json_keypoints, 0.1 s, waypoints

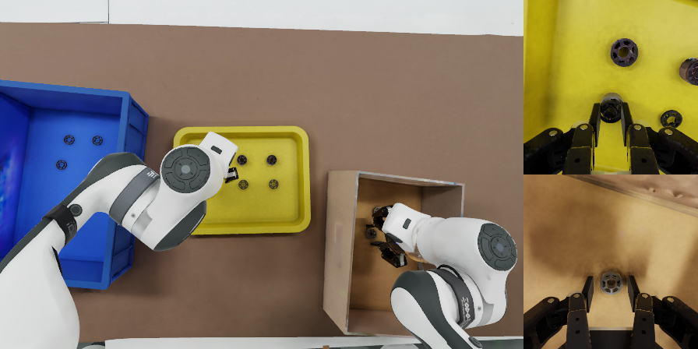R 374 -311 25, -4 18 -98, 98 20 0, 43. L 502 90 36, 0 0 -100, 26 -97 0, 24. Camera 457 2 862, 8 -4 -100, 0 -100 4
{"right": {"points": [378.8, -333.1, 143.0, 342.8, -317.2, 25.2, 405.0, -304.6, 25.0]}, "left": {"points": [502.2, 89.8, 156.4, 507.4, 68.5, 36.4, 496.0, 110.5, 36.3]}}

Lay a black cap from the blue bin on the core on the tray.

{"right": {"points": [378.0, -333.4, 144.2, 362.1, -313.5, 26.3, 384.9, -308.9, 26.3]}, "left": {"points": [501.8, 89.3, 156.4, 509.9, 60.5, 36.3, 493.5, 118.5, 36.4]}}
